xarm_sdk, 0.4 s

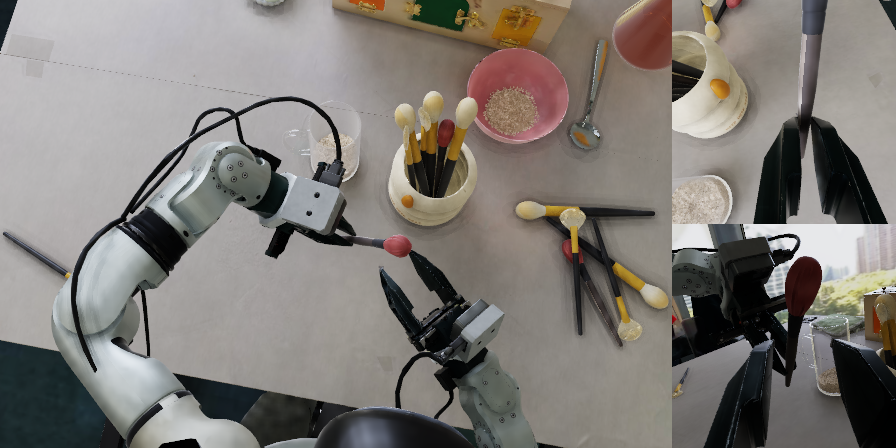R 249 21 161, 61 76 23, 79 -57 -22, 34. L 278 91 122, -6 -78 -62, -99 14 -8, 7. Camera 91 54 908, 24 6 -97, 25 -97 0
right.set_servo_cartesian([248.8, 21.0, 161.4, -43.3, -71.7, -84.0])
right.set_gripper_position(348)
left.set_servo_cartesian([278.4, 90.7, 122.5, -172.8, -51.5, -103.8])
left.set_gripper_position(77)

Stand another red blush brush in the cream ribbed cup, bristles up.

right.set_servo_cartesian([253.2, 27.8, 162.5, -44.5, -73.1, -82.7])
right.set_gripper_position(346)
left.set_servo_cartesian([278.6, 91.2, 122.5, -172.8, -51.4, -103.8])
left.set_gripper_position(0)
